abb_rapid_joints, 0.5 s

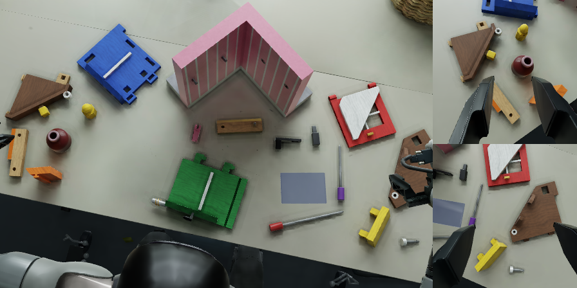R joints -41 -88 21 18 40 57 59, 298 -340 148, 48 21 -85, 39 -92 -1, 83. L joints -13 89 -14 55 -53 8 -84, 233 400 123, 58 -43 -69, -48 -86 14, 38. Camera 77 -32 936, 25 5 -97, 20 -98 0
T_ROB_R: MoveAbsJ [-41.2,-88.0,20.8,18.0,40.3,56.6,59.1], vmax, fine, tool0;
T_ROB_R: g_MoveTo 83.2;
T_ROB_L: MoveAbsJ [-13.1,89.1,-13.9,54.7,-52.6,7.7,-84.3], vmax, fine, tool0;
T_ROB_L: g_MoveTo 38.5;

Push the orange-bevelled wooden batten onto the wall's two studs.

T_ROB_L: MoveAbsJ [35.7,84.5,10.7,41.0,-80.6,-3.9,-67.9], vmax, fine, tool0;
T_ROB_L: g_MoveTo 37.7;
